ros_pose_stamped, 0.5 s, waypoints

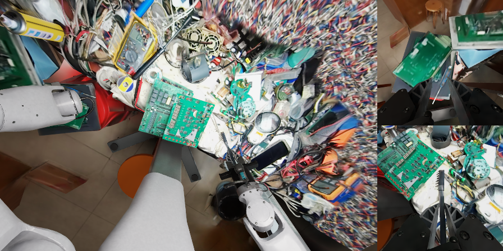R 190 -196 104, 34 37 -86, 73 -68 -1, 9. L 84 491 -6, -30 41 -86, 81 59 0, 30. Camera 414 100 770, -27 -15 -95, 42 -91 2
right_pose: {position: {x: 0.1904, y: -0.1957, z: 0.1036}, orientation: {x: -0.886, y: -0.383, z: -0.237, w: 0.108}}
right_gripper: {position: 0.0094}
left_pose: {position: {x: 0.0840, y: 0.4909, z: -0.0064}, orientation: {x: -0.437, y: -0.859, z: -0.120, w: 0.237}}
left_gripper: {position: 0.0297}

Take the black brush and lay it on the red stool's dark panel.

right_pose: {position: {x: 0.2104, y: -0.0868, z: 0.1351}, orientation: {x: -0.814, y: -0.516, z: -0.227, w: 0.143}}
right_gripper: {position: 0.0000}
left_pose: {position: {x: 0.1200, y: 0.3994, z: 0.0779}, orientation: {x: -0.073, y: -0.970, z: -0.013, w: 0.233}}
